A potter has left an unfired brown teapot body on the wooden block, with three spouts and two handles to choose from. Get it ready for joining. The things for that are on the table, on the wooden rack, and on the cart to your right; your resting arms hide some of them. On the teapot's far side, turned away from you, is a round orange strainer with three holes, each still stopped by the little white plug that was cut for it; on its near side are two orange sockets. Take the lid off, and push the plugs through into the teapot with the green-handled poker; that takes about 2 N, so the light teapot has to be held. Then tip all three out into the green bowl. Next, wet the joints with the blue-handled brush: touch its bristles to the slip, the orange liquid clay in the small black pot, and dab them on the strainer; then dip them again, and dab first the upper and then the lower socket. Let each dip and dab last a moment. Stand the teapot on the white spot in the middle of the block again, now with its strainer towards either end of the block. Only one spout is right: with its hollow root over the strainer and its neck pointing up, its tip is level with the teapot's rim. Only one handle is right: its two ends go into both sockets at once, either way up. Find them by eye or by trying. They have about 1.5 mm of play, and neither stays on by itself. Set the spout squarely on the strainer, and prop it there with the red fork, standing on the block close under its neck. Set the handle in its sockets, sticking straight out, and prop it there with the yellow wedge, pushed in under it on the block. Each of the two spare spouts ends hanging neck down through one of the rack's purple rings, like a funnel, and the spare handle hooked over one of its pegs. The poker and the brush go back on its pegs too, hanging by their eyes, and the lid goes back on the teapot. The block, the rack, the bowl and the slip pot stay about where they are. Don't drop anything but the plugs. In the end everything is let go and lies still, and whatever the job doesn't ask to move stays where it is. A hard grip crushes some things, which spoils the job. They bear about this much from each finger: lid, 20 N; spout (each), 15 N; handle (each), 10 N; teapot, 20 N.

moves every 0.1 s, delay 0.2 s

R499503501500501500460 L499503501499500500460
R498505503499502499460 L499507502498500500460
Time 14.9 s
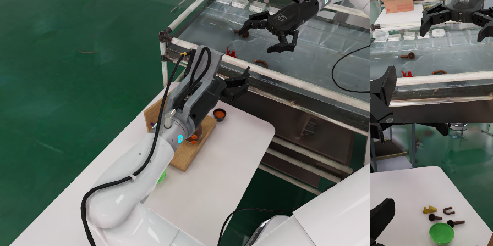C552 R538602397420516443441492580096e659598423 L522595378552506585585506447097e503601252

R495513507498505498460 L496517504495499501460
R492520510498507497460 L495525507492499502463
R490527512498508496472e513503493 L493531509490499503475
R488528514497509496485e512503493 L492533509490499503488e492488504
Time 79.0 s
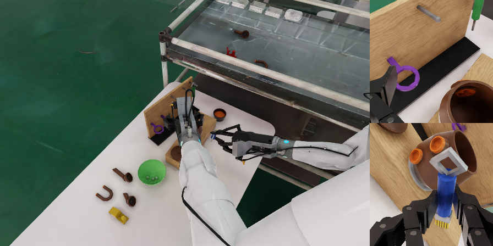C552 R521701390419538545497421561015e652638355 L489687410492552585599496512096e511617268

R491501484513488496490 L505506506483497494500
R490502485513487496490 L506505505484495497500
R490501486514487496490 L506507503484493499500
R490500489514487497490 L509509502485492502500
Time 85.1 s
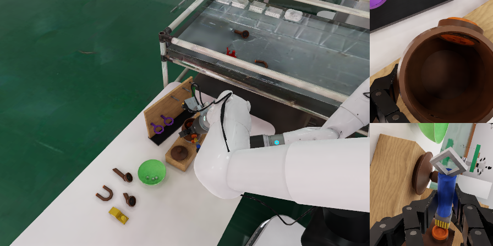C552 R507702374406533509466407487015e644635383 L497716405478586545590500544086e512613308

R499502506
R500503506
R500503506
R500503506
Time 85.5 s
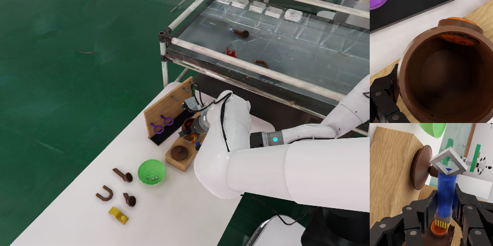C552 R506702376406532509467407488015e644635384 L497715405478586545590500544086e512613308

R501502505
R501501502
R501501502
R500501502
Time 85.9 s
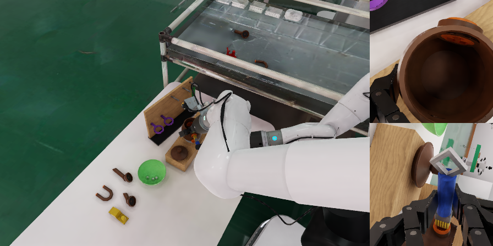C552 R506702378406533509466407487015e643635385 L497715406478586545590500544086e512613308

R500501502
hold
R501501499
R501501496
R502500493
R502499491
R501499490
R500500490
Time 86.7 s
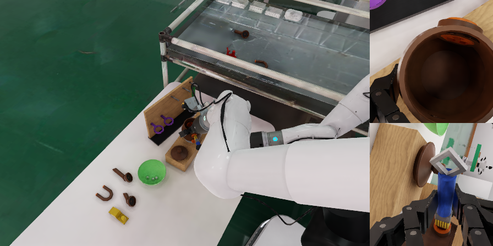C552 R507703377406533510466407486015e644635385 L498715405478586545590500544086e512613308

R500500491
R501500491
R501503494
R500505495
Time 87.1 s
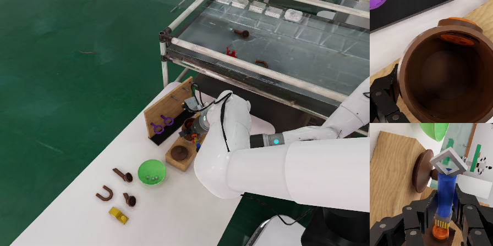C552 R507703375406533510466407487015e644635383 L498715405478586545590500544086e512613308

R500511496
R499514497
R498516497
R497514496
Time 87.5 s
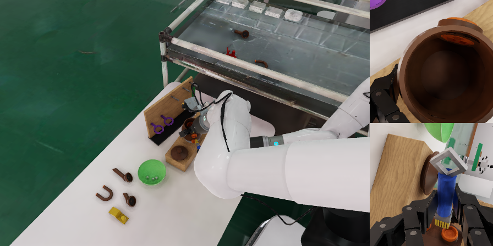C552 R508706374406533510466407488015e642636381 L498715405478586545590500544086e512613308

R498507496
R498503496
R499504496
R499504497
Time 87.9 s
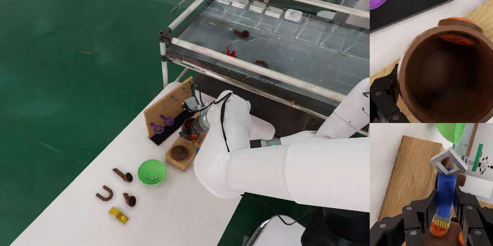C552 R507711375406533510466407487015e638637380 L498715405478586545590500544086e512613308

R498501499
R497499502
R498499503
R500500502
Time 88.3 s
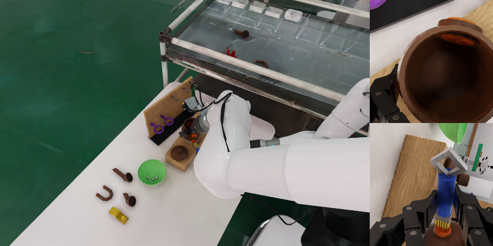C552 R507712376406533510466407488015e636637379 L498715405478586545590500544086e512613308

R500501501
R499501502
R499501503
R499500502
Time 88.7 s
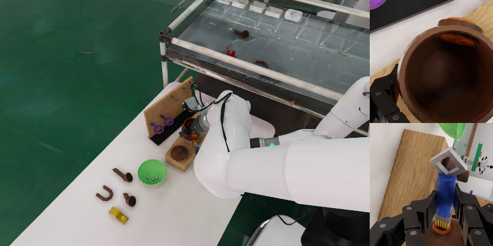C552 R507712377406533510466407488015e636637381 L498715405478586545590500544086e512613308

R500500502
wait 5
R501500498 L500498500
R501500494 L500496500
R502500491 L501494500500503500500
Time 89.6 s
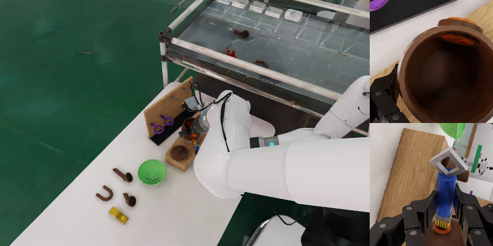C552 R506712378406533509466407487015e635636381 L497715406477586545590501544086e512613308

R502501490 L501492501501505500500
R502502489 L500493503501508500500
R503503487 L500495504501511500500
R508503486 L498496505502512500500
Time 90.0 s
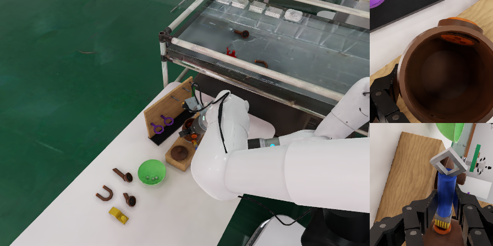C552 R506711376406532510467407486015e636637380 L498714404480587545592501539086e510611306

R511501486497500499490 L498497503501513500500
R520498494496502499490 L500497503501514500500e485483495
R529499503495504498490 L500495505502513500500
R534498509493505498490 L499496504501511500500
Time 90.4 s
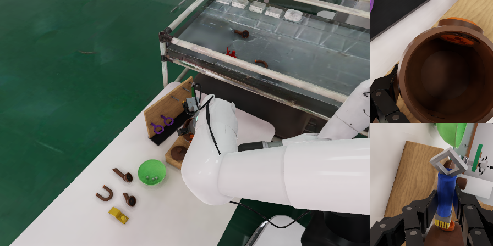C552 R510711373406533510466407488015e640637379 L499714405490587548598501520086e505607303

R533494512492506499490 L500497503501510499500
R528493512493505499490 L500496505501509499500
R523489515492506500490 L499497504501507500500
R521485520491508501490 L500496504502508500500
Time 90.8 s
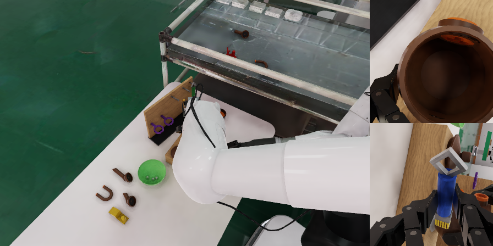C552 R520710377407535514464407498015e650635381 L501714405498587550600501503086e501602302

R520485520491508501490 L501497504501509499500
R513483522490508502490 L497497503501508499500
R507481525489508503490 L501495505501510499500
R503486517492505503490 L502496505501507499500
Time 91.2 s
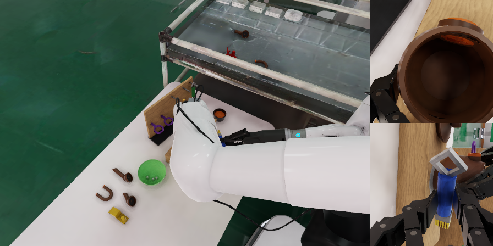C552 R530703387409536520466407515015e660631385 L501714405505587549599501488086e500600302

R501490512494503503490 L501496506501504499500
R497488513494504504490 L502497505501507500500
R496488510496503503490 L501499505501505500500
R497493505497501502490 L501499506
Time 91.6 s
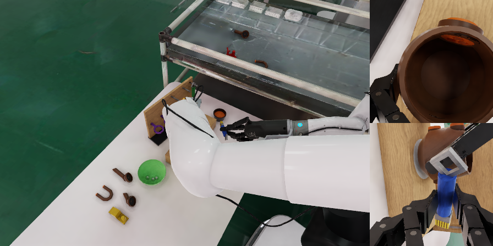C552 R531698396409534524472408528015e663628389 L502714405512587548597501476086e501600304

R498497500484505505490 L501501505
R499500496471510508490 L501502504
R499500495467511508490 L500501505
R499500495466511508490 L500500505
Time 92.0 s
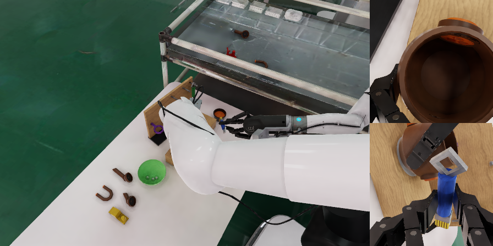C552 R530695400409533525482414547015e663627390 L502715405513587548596500473086e501601305

R499499495466511508490 L500500504
R500500495467511508490 L500500504
R498497498480506506490 L500500504501500500514
R497496501494502502490 L500499503501500500511
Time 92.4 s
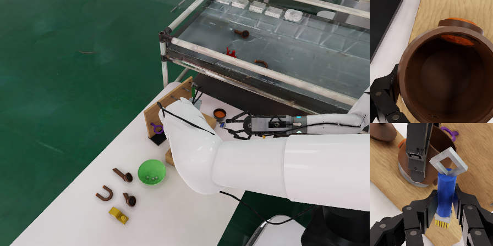C552 R531696400409534525500442581015e662627391 L502716406513587548596500473086e502601305

R494493510496502502490e500500501 L500498503501500500508
R490490516493504504490 L500498503
R486489521492504504490 L499499502
R482490523491504504490
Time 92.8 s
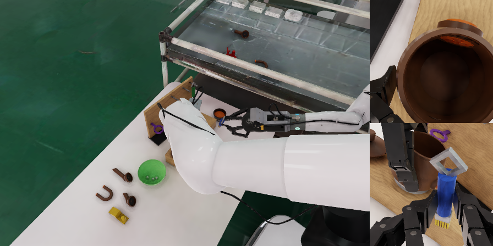C552 R530695403409533525510459591015e662627392 L502716406513586549596500473096e502601306

R484491521492504504490
R482496520492505502490
R479501522490505500490
R475498523489505501490
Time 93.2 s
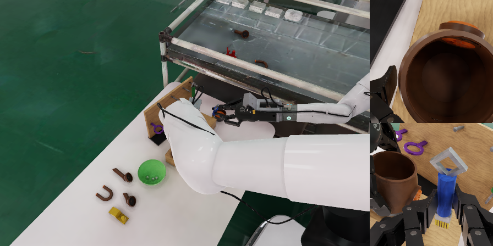C552 R524690413409530528519471594015e659626396 L502715406513586549596501473096e502601306

R475502522489506500490
R475509520488507499490
R479509514490505499490
R482509511492504499490
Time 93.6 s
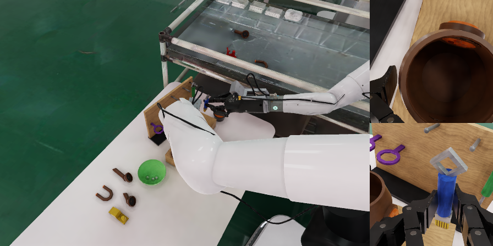C552 R515692426412535532529486595015e652626399 L502715407513586549596501473096e502601306

R485511509493504499490
R486510506494504500490e485505495
R490507500496502500490e491505495
R492506499
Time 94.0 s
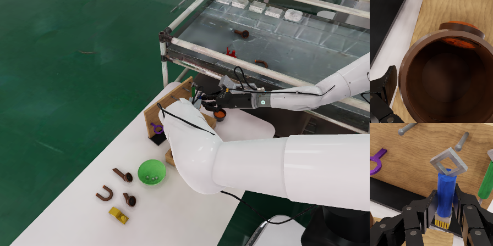C552 R509696433415540535536495593015e644627400 L502715407513586549596501473096e502601306

R492505501498500500490
R492504501
R492503499498500500490
R493504498
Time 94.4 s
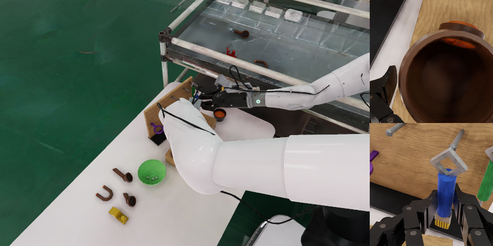C552 R506698436416541535538498592015e641628399 L502715407513586549596501473096e502601306

R493503499
R493503499
R494501499
R496501496
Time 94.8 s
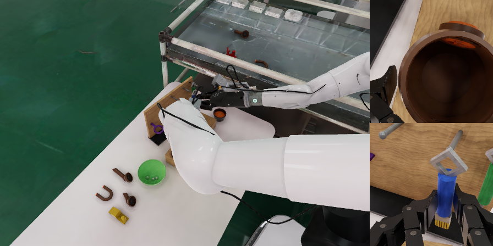C552 R504699437416542535539499592015e639628399 L502715407513586549596501473096e502601306

R497501495
R498501494
R498500495
R498500495
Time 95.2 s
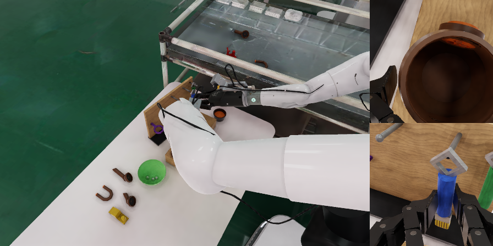C552 R503699438416542535539499592015e637628399 L502715407513586549596501473096e502601306

R498500494
R499501495
R500501497
R500501498
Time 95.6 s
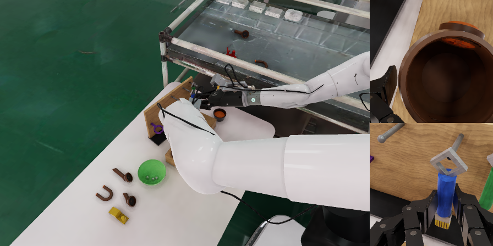C552 R503699438416542535538499592015e637628399 L502715407513586549596501473096e502601306

hold
hold
hold
hold
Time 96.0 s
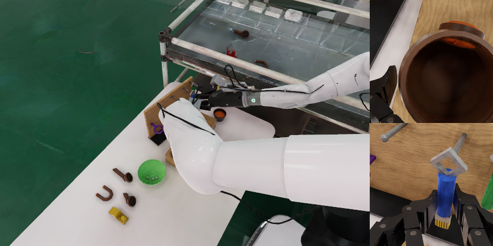C552 R503699437416542535538499593015e637628399 L502715407513586549596501473096e502601305

R498500501 L500498498
R497501503 L500495497
R493501508 L497491494
R490500511 L495487492
R488499512 L495486490
R488501512 L495486490
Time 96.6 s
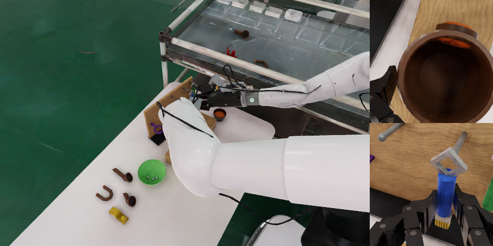C552 R502700438416542534538500593015e636628399 L502713406514586549596500473096e501600304

R491502510 L495484489
R492502508 L495482488
R495502504 L491477486498500501495
R498501502 L488474484497500500495
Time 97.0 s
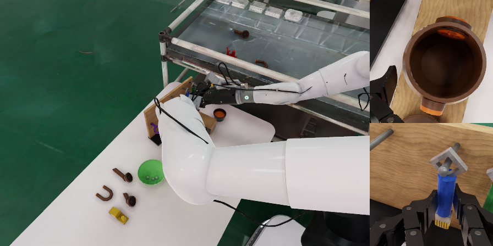C552 R497701442416542535538500592015e631628399 L501706402514586549596500473096e497596299

L484479479497499500490
R500500502 L482487471497498500490
R499499502 L485493477498498501490
R499499502500501500514 L487500480499498501490
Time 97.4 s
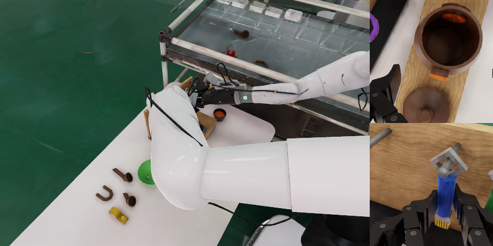C552 R497702443416542534538500593015e629628399 L497698395513588546597499474087e493590294

R500499502500501500514 L488506479499498501490
R500499501499500500511e498497505 L487509478499497501490
Re498496506 L491506484499498501490
R500499503 L492505486499499501490
